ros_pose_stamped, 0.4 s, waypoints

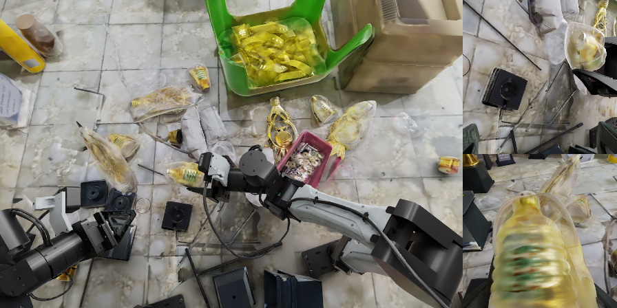R 298 47 148, 39 87 -30, 90 -43 -7, 60. L 238 218 232, 35 -57 -74, -4 -80 60, 84. Camera 148 1 765, 28 -9 -96, -30 -95 0
right_pose: {position: {x: 0.2976, y: 0.0469, z: 0.1477}, orientation: {x: -0.694, y: -0.411, z: -0.484, w: 0.339}}
right_gripper: {position: 0.0603}
left_pose: {position: {x: 0.2380, y: 0.2177, z: 0.2317}, orientation: {x: 0.932, y: 0.036, z: 0.176, w: 0.315}}
left_gripper: {position: 0.0841}

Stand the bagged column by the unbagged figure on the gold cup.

right_pose: {position: {x: 0.2732, y: 0.0841, z: 0.1711}, orientation: {x: -0.608, y: -0.455, z: -0.518, w: 0.394}}
right_gripper: {position: 0.0196}
left_pose: {position: {x: 0.2342, y: 0.1935, z: 0.2415}, orientation: {x: 0.899, y: -0.003, z: 0.159, w: 0.408}}
left_gripper: {position: 0.0840}
